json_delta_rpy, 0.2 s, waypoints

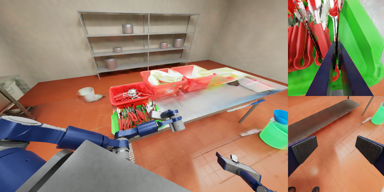R 575 -397 -110, 74 -1 -67, -1 -100 0, 86. L 599 137 44, 43 40 -81, 37 -90 -25, 4. Base. Head 22 36. Camera 108 21 637, 74 31 -59, 38 -93 -1

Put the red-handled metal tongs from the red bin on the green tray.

{"right": {"position": {"x": 0.0, "y": -0.1, "z": -0.1}}, "left": {"position": {"x": -0.4, "y": 0.2, "z": -1.5}, "rotation": {"roll": 0.0, "pitch": 0.1, "yaw": 0.2}, "grip": 0.19}, "head": {"pan": -0.1, "tilt": 0.0}}
